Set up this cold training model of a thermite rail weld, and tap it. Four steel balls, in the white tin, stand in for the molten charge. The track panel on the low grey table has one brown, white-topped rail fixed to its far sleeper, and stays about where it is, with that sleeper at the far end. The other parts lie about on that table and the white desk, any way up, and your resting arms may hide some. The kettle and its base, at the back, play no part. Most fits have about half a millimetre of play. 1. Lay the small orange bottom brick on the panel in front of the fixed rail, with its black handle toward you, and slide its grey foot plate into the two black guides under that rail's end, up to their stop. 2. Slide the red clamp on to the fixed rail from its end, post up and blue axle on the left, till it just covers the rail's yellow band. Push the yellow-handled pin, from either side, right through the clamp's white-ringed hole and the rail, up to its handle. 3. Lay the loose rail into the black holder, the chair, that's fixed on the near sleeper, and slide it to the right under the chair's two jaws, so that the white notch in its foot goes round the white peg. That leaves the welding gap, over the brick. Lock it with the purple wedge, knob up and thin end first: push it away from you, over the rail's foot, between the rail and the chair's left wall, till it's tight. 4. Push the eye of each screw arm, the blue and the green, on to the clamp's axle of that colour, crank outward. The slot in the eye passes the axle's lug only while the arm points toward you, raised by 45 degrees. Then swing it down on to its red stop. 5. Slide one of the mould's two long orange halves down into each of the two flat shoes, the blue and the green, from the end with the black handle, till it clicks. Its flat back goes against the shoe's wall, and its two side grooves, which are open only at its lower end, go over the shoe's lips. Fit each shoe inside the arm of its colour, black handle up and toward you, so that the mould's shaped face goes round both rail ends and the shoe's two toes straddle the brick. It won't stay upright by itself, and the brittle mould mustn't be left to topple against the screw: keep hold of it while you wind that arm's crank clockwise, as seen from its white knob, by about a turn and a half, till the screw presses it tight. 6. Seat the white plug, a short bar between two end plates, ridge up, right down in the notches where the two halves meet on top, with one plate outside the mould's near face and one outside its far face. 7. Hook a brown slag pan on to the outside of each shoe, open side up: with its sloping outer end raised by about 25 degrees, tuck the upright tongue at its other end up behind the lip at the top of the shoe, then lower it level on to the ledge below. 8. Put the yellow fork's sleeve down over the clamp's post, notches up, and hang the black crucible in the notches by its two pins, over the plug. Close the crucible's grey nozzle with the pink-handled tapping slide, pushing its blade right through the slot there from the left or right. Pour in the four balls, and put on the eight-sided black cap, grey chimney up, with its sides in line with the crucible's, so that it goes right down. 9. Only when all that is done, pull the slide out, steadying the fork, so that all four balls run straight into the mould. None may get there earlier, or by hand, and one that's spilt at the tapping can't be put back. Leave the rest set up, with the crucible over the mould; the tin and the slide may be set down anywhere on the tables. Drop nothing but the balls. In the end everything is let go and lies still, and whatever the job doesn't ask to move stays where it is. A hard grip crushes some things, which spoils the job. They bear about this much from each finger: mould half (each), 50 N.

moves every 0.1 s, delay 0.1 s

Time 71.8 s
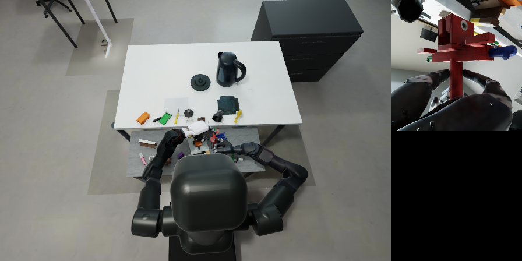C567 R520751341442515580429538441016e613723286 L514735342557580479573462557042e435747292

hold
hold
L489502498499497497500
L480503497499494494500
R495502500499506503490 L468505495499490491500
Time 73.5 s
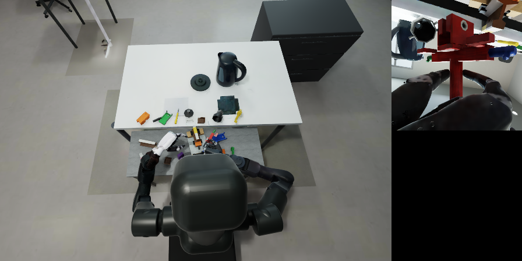C567 R513756342481516597405524477016e604738282 L478735334584554507529444577044e422761255

R486504496496511505490 L465504494499489491500
R487505496496510505490e482511504 L468503495499490493500
R485504494496509505490e481509506 L467505494498490493500
R486503496497510504490 L464504493499489491500
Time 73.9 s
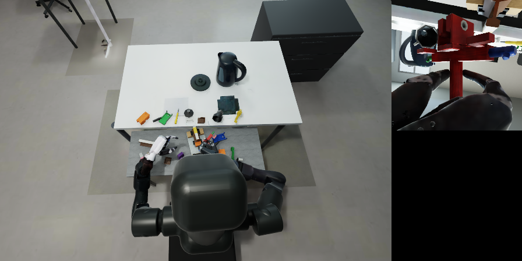C567 R509757341496520598402517493016e595744281 L465735331588543519511442581044e421763243

R487500497498509505490 L467505494499490492500
R486502495497509506490 L467507494498490493500e495498474
R488505495496512505490e475511502 L464505493499489491500e496497473
R489504496497510504490e478507506 L467505493499490493500
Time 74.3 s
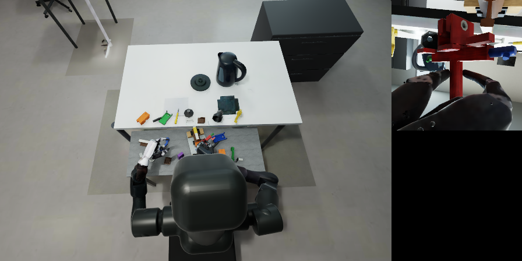C567 R506757342510524597401511508016e588748281 L452735329590532530493442581044e421763234

R486502496497509504490 L467506493499490493500
R489501499497511505490 L464503492499489492500
R489502498497510505490 L468503493499490493500
R489504497497510505490e474508500 L468503493499490493500
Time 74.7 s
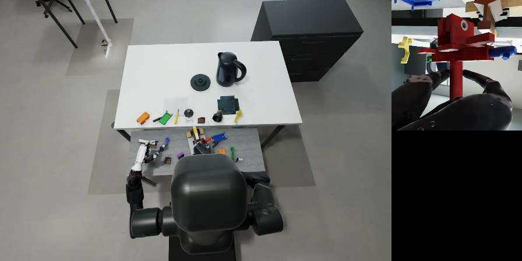C567 R503758341524528593403507522016e579752281 L440736326588523542477443579044e421762226

R490504498497512505490e471507501 L465500493500488491500
R490502499498510504490 L469501494499489492500
R487500499498510504490 L469502494499490492500
R489501499498512505490 L466500494499489491500
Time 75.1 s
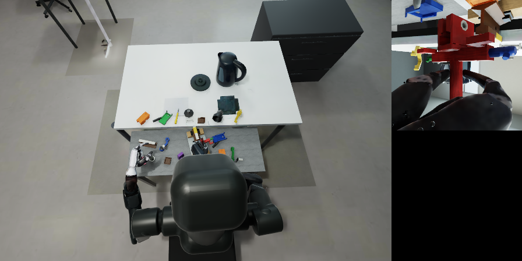C567 R502760341537533587407504538016e569755280 L428735323584514553462446575044e423762221

R489502498498510504490 L469501495499489492500
R490506498498506503490 L474502495499491493500
R493508499498503502490 L478501496499492493500
R497508501499503501490 L479501496499492494500
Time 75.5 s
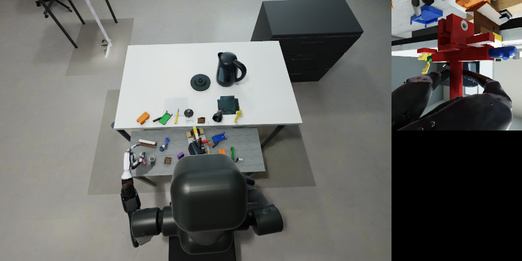C567 R499761342545536582412501548016e561757278 L418734321578505563448451570044e424762219

R498507501 L483501496499494495500
R497505500 L488502497499496497500
R498504500e495504493 L489502498500496498500
R498504500e496504493 L490501498500496497500e507502500
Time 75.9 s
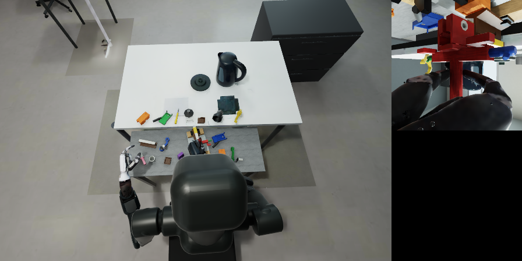C567 R499763343547537580414501551016e559757277 L412734320574502567441454566044e425762217

R498506499 L490501498500496497500
R498507499 L491501498500497497500
R498505500 L491501498499497497500
R498505500 L491502498499497497500
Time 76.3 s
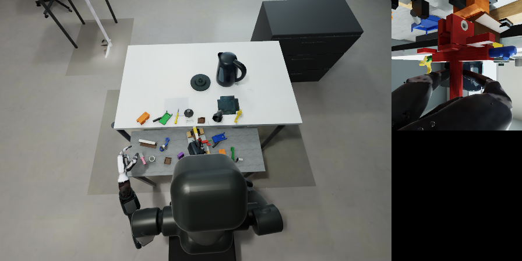C567 R499765343547537580414501551016e558758276 L409734320571499570437456564044e427762217

R498503499 L495501498
R498501499 L497501498
R498500499 L498502498
R498500498 L498502499
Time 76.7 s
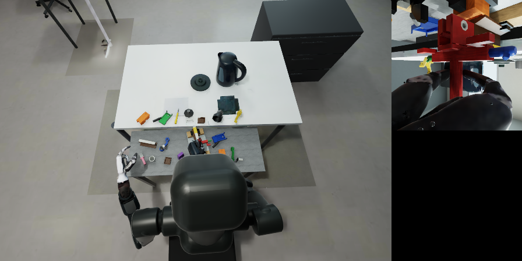C567 R499766344548537580414501551016e558758275 L408734319570498571435457563044e427762217

R498500498 L498502499
R498500498
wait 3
R500499503498498500490
R500498506495495499490
R501498506496495499490
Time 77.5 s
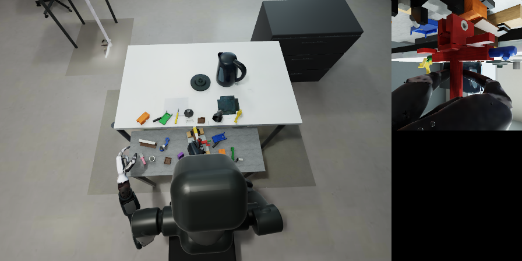C567 R497767343545540580413502549016e558758276 L407734319570498572435457563044e427762217

R503494509497496499490
R502496509495495498490
R501495507497496499490
R503494506e506494510
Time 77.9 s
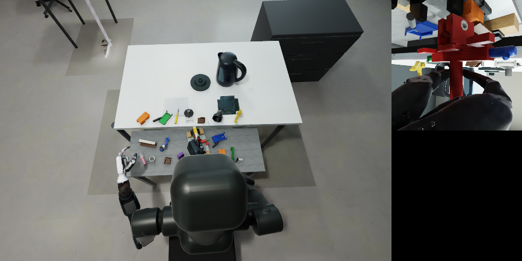C567 R497766345540545580410506542016e560756279 L407734319570498572435457563044e427762217

R502498502e504496506
R502499502
R502500501
R502500501
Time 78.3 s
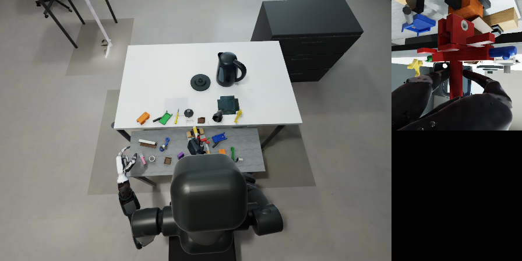C567 R497765346539544581409506541016e561755281 L407734319570498572435457563044e427762217

R502500501
hold
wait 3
R500501501500501499490
R500502503
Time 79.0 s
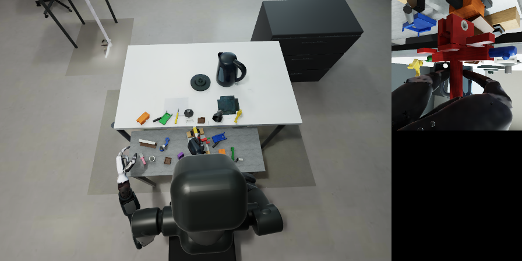C567 R498765346540544580409506542016e562755281 L407734319570498572435457563044e427762217

R498502503
R497501503
R496502500e499497506
R495503499e500497505
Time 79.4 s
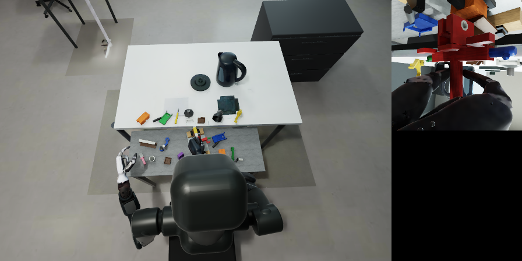C567 R498766347541544580410507543016e561755282 L407734319570498572435457563044e427762217

R496503499
R497503500
R498503500502502500490
R500503500505505500490
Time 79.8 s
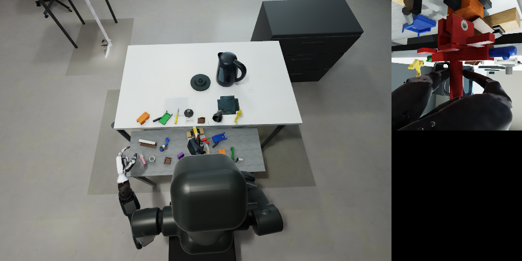C567 R497766347542543580410506543016e561754283 L407734319570498572435457563044e427762217

R499504501505506501490
R498504502505506501490
R498504502503504501490
R498504502
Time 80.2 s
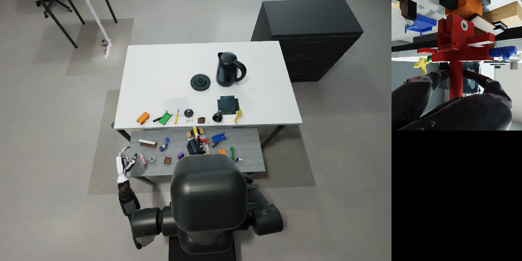C567 R497766346546538580413502550016e558756281 L407734319570498572435457563044e427762217

R499503503
R499503503
R499503503
R499502503
R499503503
R499503503
R499503503
R499503503
R499503502
R499503503
R499503503
R500502500
R501502497
R502501495
R502502494
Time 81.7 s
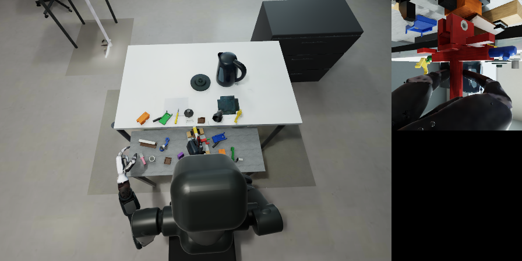C567 R497766346547538580414501550016e557756280 L407734319570498572435457563044e427762217

R501502493500500499490
R502502496
R501501498
hold
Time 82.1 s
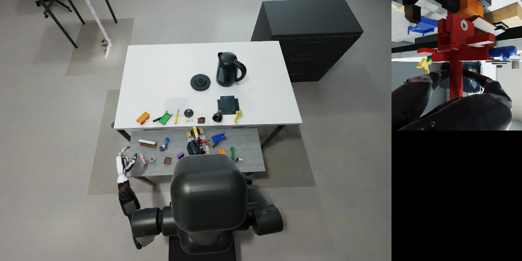C567 R497766344547538580414501550016e558756279 L407734319570498572435457563044e427762217

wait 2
R501498503497497499490
R501496506495494499490
R502493508496493499490
R503491510497494499490
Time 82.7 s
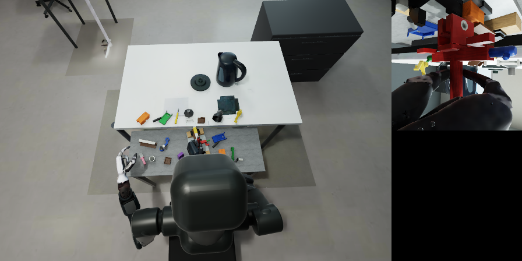C567 R497767344543542580411505546016e559755280 L407734319570498572435457563044e427762217

R501495508498497500490
R499495507
R497500503
R497503500
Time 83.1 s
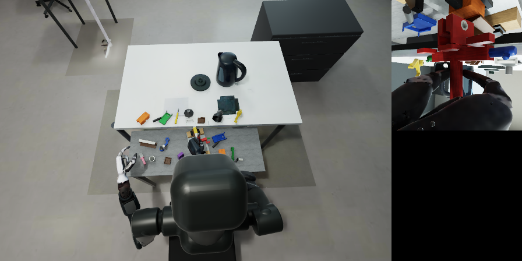C567 R497765347541544580410507542016e562754283 L407734319570498572435457563044e427762217

R497503499
R497503500
R497503500502502500490
R498503500504505501490
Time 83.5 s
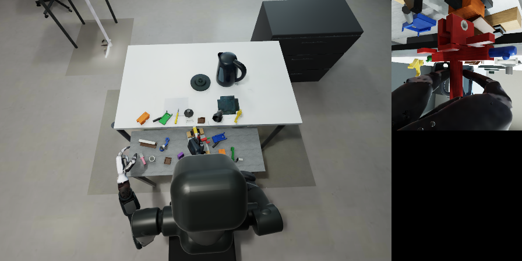C567 R497766347541543580410507543016e561754283 L407734319570498572435457563044e427762217

R498503500505506501490
R498502500506507502490
R498503500503504501490
R499503500
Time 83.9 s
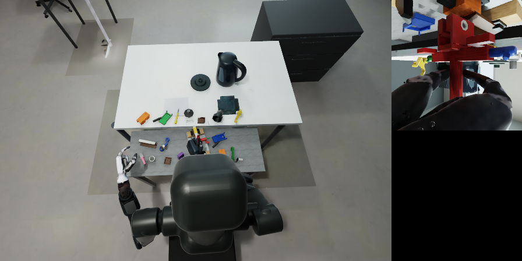C567 R497766347546537581413502549016e558755281 L407734319570498572435457563044e427762217

R499502500
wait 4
R499501502503500501490
R498500504506500502490
R498499507504500501490
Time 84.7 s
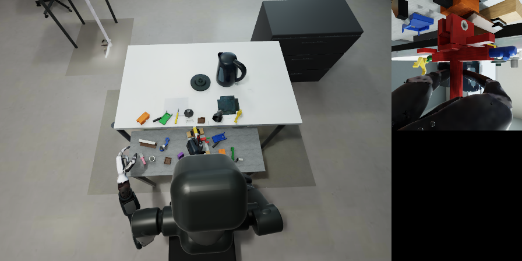C567 R496766348546536581413499550016e557756280 L407734319570498572435457563044e427762217

R497498508
R497499511
R497499512
R498499508
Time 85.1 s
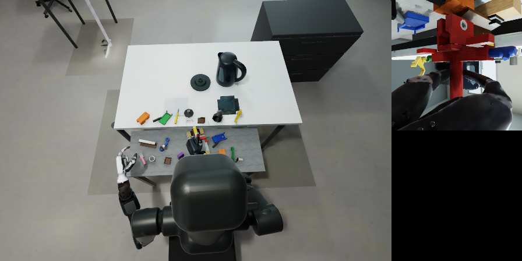C567 R496766350547534582414498550017e556755281 L407734319570498572435457563044e427762217

R498499507
R498499508
R498500508
R498500507
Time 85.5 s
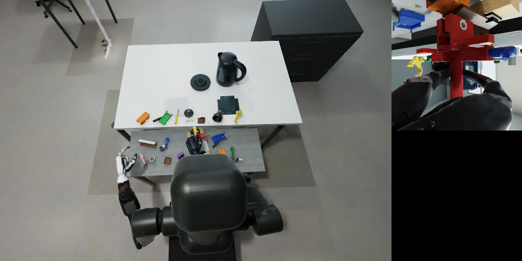C567 R495766353547534582414498550017e555755282 L407734319570498572435457563045e427762217

R498500507
R499500505
R499499502e498502497
Re498502496
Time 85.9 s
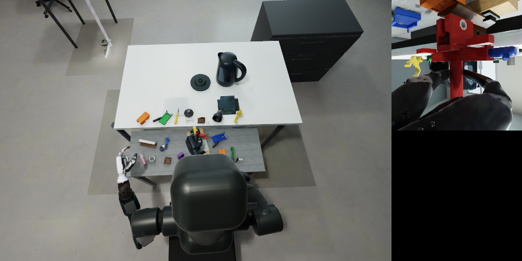C567 R495766355546534582413498550017e554754283 L407734319570498572435457563045e427762217

hold
hold
R499498500
hold
hold
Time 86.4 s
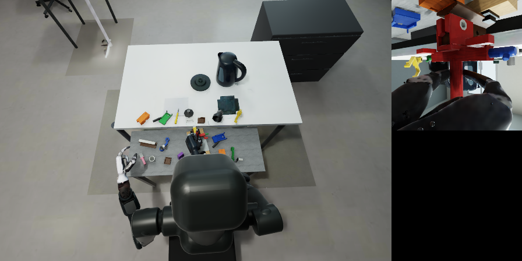C567 R495766355546535582414498550017e554754283 L407734319570498572435457563045e427762217

hold
R499499502502500500490
R497500504504499500490
R497501506
R498501508500500500490
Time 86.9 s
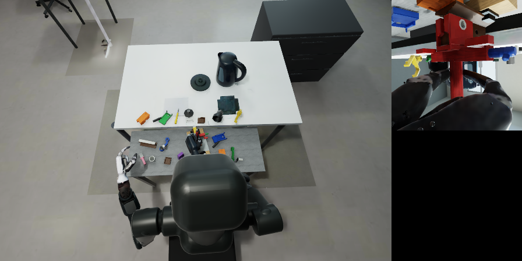C567 R494766355546532583413496550017e554754282 L407734319570498572435457563045e427762217

R497501510
R497500510
R497500512
R497500513
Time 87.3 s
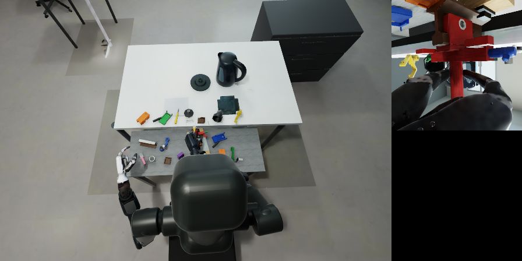C567 R494766358547532583413497550017e552754284 L407734319570498572435457563045e427762217

R497500514
R497500512e492499501
R497500510e492500499
R498501507
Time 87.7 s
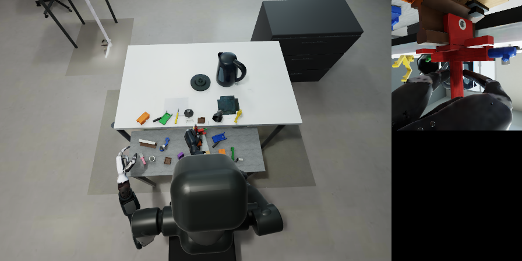C567 R492766364546532583413496550017e550752286 L407734319570498572435457563045e427762217

R498501507
R498501507
R498500507
R498500506
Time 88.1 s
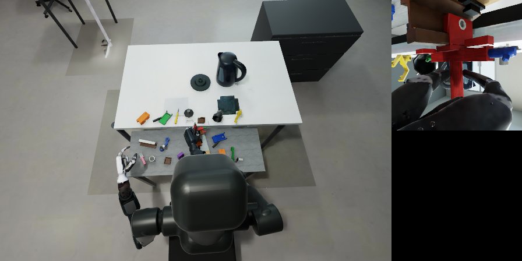C567 R492766366546532583413497550017e548752286 L407734319570498572435457563045e427762217

R499500504
hold
hold
hold
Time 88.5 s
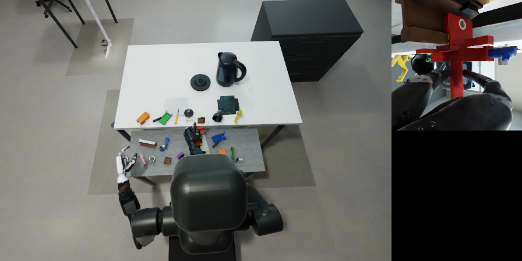C567 R491766367547532583413497550017e547751287 L407734319570498572435457563045e427762217

R500501500500500501536
R500501499500500500536
R500501499500500499523
R501501499500500499506
hold
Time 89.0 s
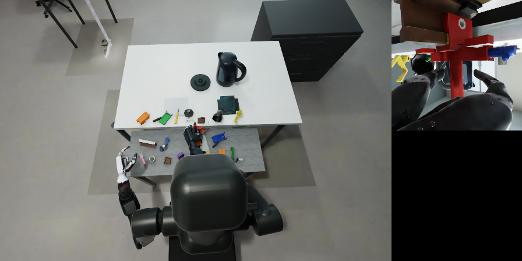C567 R491766367546532583413496550041e547751287 L407734319570498572435457563045e427762217

hold
R499500497
R497499495
R495497492
R493497490
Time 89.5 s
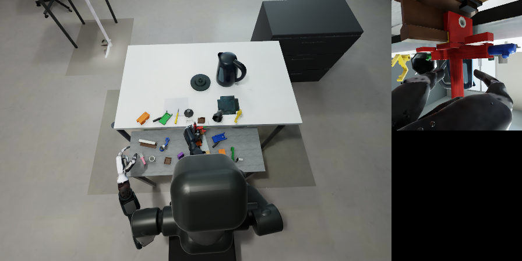C567 R491765367547531583414496550041e547751287 L407734319570498572435457563045e427762217

R494498492
R495499493
R496498493
R495498492
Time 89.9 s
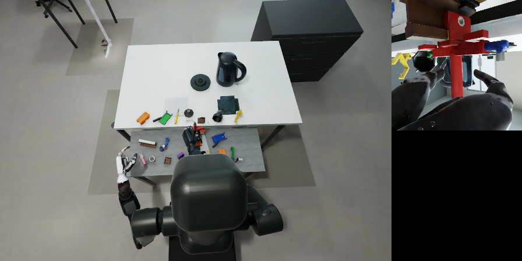C567 R490764365547531583414496550041e547752286 L407734319570498572435457563045e427762217

R494498492
R495499492
R496499494
R498500496
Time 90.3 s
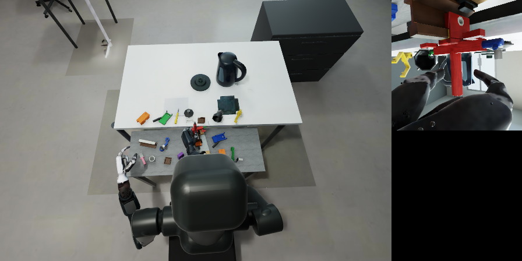C567 R488763362547531583414496550041e546752285 L407734319570498572435457563045e427762217

R499501498
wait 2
R506494494499500505500 L505500509499501503500
R513488490498500510500 L510501518498501506500
R519483486497500513500 L515499528497502509500
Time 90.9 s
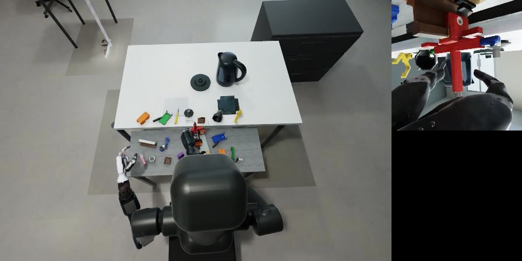C567 R487761360544534583413493549041e547753284 L408735320569501572435457563045e427762218

R527483486496501513500 L519497534497503511500
R524486487497501511500 L517494530499503510500
R524485486497501511500 L517494529500503511500
R525484483497500513500 L518497532499502513500
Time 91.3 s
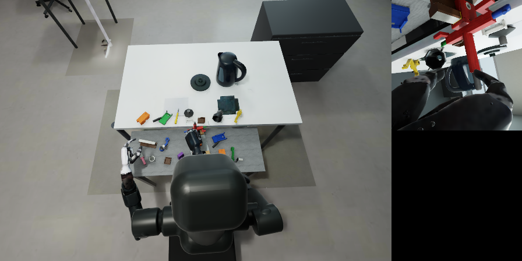C567 R494754354537545581416480550042e555755281 L414735331570514570443452567045e424763227

R524484485498500512500 L517497529499502512500
R526485485497500512500 L519496529500502513490
R528484483496500514500 L521499531499502515490
R523486487498500511500 L517499524500502511500
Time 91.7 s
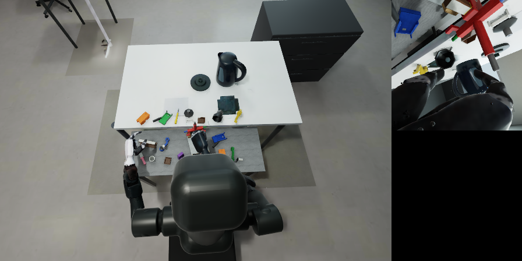C567 R502747349527555579420468550042e562757277 L420736343567529568454444569043e421763236

R523488488497501511505 L519500523501503512500
R525488486495500515505 L522504525501503516500
R520489490498501511500 L518501518501504511500
R521493492498501510500 L519501517501505511500
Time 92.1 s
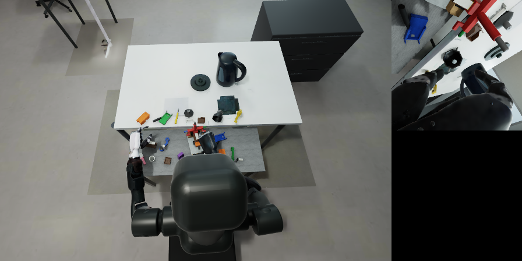C567 R510741344516563576426457552043e569758274 L427738352563541566466438571041e420762245

R521495491496500514500 L521507520501505516500
R525492492496502518500 L525510521502507518500
R527493494496503518500e509506476 L526508519503508518500
R525496494496502517500e504508472 L523509516503507518500
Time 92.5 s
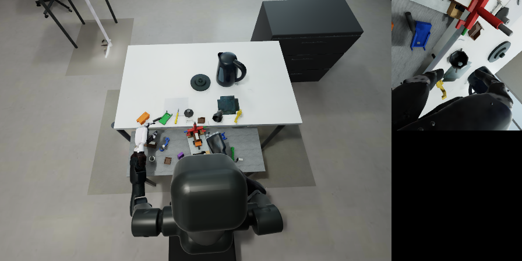C567 R517738341502570571436446555043e574758269 L434742359557554562484433572041e418760252

R524498494496503518500 L522509514503508518500
R523500494497503518500 L519509512503509518500
R524500496497504518500 L516509511504509518500
R528500496497504517500e495507470 L513509510505508517500e478483518
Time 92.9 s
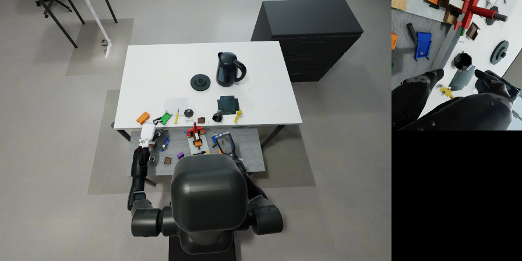C567 R524736340485572567453435560044e576761260 L442747364548565559509430571041e415757258

R528499496498504517500e489508469 L513509509504509517500e476480518
R527499495498506519500 L510510508504509519500
R526500494498505519500 L508507508505509518500
R528499494499505519500 L507505508506509516500e479477519
